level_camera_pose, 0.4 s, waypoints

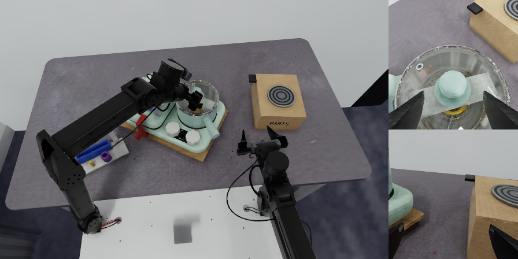R 213 727 410, -12 12 99, 99 -5 13, 88. L -15 622 503, 49 66 56, 75 0 -66, 62. Camera 865, -1 87 50, 100 1 0
R553682352488512599599495513088 L496655376549566556575500434062

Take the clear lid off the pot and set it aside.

L500660380550565557576499435022
